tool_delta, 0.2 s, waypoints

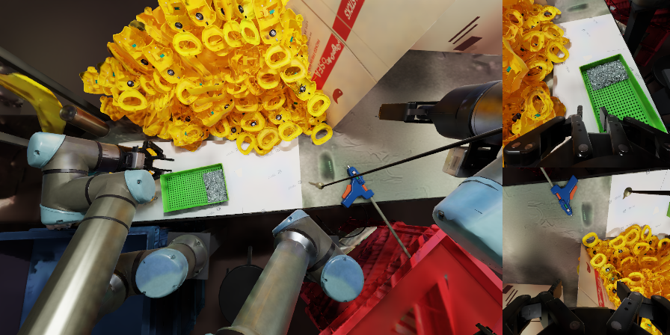R 302 381 194, 0 88 47, -100 -1 1, 88. L -295 666 148, 49 87 8, -9 14 -99, 32. Camera 810, -2 98 20, 100 2 0

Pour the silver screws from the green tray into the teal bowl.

L483513535503511475501
